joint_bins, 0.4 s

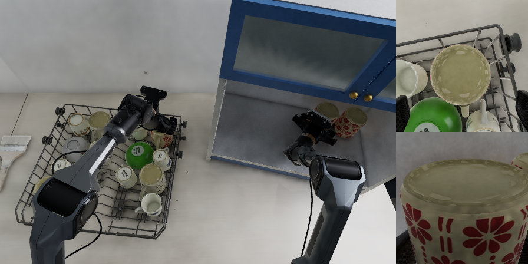R joints -11 132 -67 41 -56 -20, 511 -529 109, 71 -69 -17, -70 -72 0, 81. L joints -26 125 -109 3 58 -9, 477 76 160, 39 -12 -91, -32 -95 -1, 99. Camera 11 -2 871, 52 -7 -85, -6 -100 4

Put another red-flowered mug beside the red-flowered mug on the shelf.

128 132 129 127 128 130 164 128 128 128 128 128 128 255
